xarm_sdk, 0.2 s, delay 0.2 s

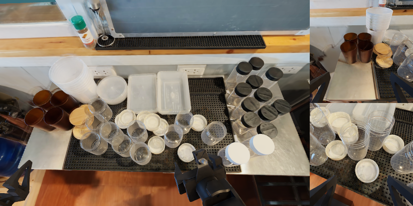R 471 -250 94, 68 27 -68, 37 -93 0, 83. L 440 236 161, 94 1 -35, 1 -100 -2, 99. Camera 416 -168 576, 45 5 -89, 3 -100 -4
right.set_servo_cartesian([470.7, -249.8, 94.4, 179.8, -47.4, 21.9])
right.set_gripper_position(707)
left.set_servo_cartesian([440.3, 236.1, 161.3, -176.1, -69.6, -3.4])
left.set_gripper_position(845)

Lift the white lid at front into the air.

right.set_servo_cartesian([480.8, -261.2, 87.7, 179.5, -43.9, 25.1])
right.set_gripper_position(717)
left.set_servo_cartesian([439.3, 238.1, 159.3, -176.1, -69.6, -3.4])
